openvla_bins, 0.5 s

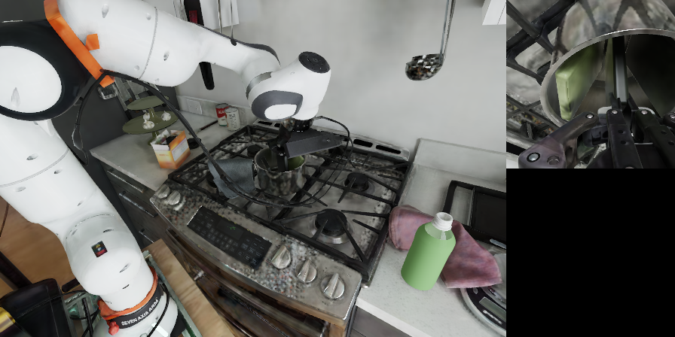R 100 -43 795, -7 50 87, -95 23 -21, 8. Camera 583, -10 -82 -56

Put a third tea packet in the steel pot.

127 127 128 128 128 128 57
